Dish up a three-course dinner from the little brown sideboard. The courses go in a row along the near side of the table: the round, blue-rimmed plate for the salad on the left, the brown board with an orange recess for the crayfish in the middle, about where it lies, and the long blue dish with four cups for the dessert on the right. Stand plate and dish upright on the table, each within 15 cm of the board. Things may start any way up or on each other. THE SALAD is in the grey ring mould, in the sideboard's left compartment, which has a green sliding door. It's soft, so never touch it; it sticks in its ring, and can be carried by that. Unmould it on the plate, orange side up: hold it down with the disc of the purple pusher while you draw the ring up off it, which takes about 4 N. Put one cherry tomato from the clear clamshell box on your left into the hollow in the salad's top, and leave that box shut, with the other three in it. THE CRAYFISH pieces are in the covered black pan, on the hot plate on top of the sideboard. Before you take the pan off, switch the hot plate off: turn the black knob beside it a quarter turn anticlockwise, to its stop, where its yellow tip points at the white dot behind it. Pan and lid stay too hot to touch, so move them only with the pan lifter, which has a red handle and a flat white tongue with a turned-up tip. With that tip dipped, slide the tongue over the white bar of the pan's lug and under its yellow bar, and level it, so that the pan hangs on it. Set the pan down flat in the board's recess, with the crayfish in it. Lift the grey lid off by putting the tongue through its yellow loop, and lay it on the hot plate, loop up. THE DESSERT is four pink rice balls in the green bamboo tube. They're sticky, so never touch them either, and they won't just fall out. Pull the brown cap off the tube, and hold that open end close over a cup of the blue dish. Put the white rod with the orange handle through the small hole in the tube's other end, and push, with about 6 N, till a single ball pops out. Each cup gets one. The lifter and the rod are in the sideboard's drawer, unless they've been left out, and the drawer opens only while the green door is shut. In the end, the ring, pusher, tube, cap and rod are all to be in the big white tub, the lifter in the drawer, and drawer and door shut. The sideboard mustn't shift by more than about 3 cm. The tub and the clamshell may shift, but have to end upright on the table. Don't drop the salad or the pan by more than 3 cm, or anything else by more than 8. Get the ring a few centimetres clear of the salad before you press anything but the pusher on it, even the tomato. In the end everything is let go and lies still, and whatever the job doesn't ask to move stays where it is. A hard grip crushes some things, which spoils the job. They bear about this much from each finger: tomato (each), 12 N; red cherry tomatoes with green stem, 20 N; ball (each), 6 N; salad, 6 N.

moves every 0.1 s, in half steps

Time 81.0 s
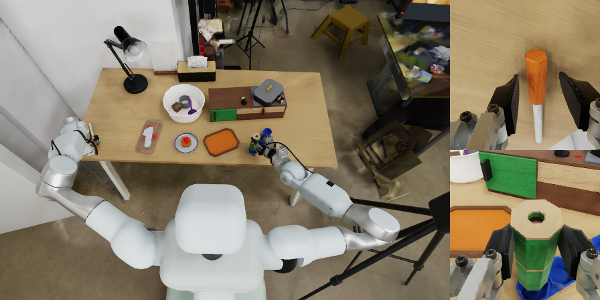C560 R539773432457537582589500546038e632722305 L330805436483593534410499456036e369693335

hold
hold
hold
L500500502500500500464
L500500500500500500464
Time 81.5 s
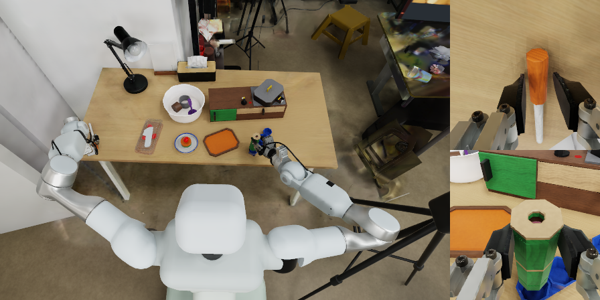C560 R539773432457537582589500546038e632722305 L330805436483593534410499456021e369693335

L500500500500500500476
L500500500500500500485
L500500500500500500485
L500500500500500500485
L500474500
L500448500
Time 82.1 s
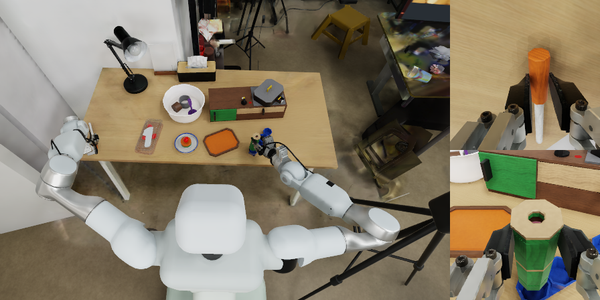C560 R539773432457537582589500546038e632722305 L330802436483593534410499456016e369691335

L508440501
L518452497
L556462494e508454486
L586464495e512446486
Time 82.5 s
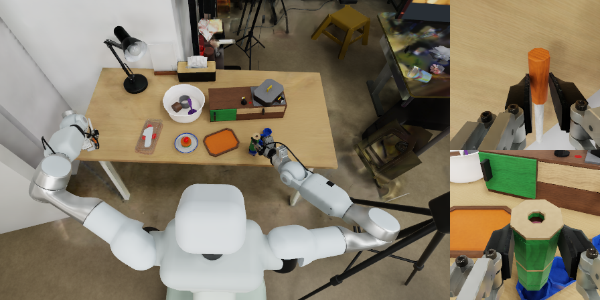C560 R539773432457537582589500546038e632722305 L336792436482592534411500455016e369684331

L617458495
L631456493
L639454495499504496490
L637454494499502496490
